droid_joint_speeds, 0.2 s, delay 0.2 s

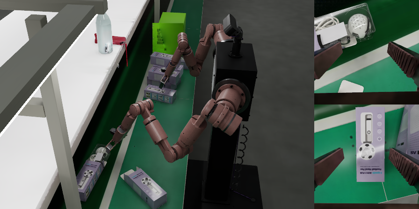R joints -80 81 111 -148 17 139 24, 341 -380 115, 36 -9 -93, -27 -96 -1, 80. L joints -116 -101 113 -103 1 99 -17, 524 229 89, 42 -18 -89, -41 -91 0, 80. Camera 114 1551 1291, 11 -82 -56, -99 -14 0

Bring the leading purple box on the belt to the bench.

[-0.12, -0.51, -0.04, -0.01, 1.14, -0.37, 0.47, 0.08, 0.11, 0.00, 0.01, 0.08, 0.04, -0.18, 0.01, 0.07]
